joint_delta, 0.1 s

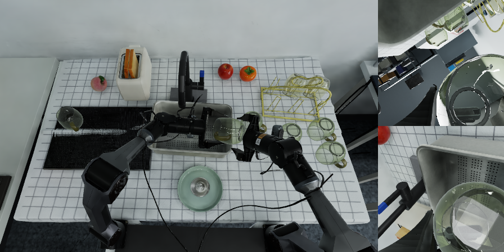R joints 20 72 -62 12 44 108, 311 -147 229, 52 37 -77, -85 13 -52, 99. L joints -29 111 -79 -91 54 -31, 340 -95 207, 4 -96 -27, 84 -11 54, 88. Camera 9 -1 937, 42 3 -91, 3 -100 -2

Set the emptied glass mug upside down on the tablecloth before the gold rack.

R501507499494486507460 L500500500502501501459
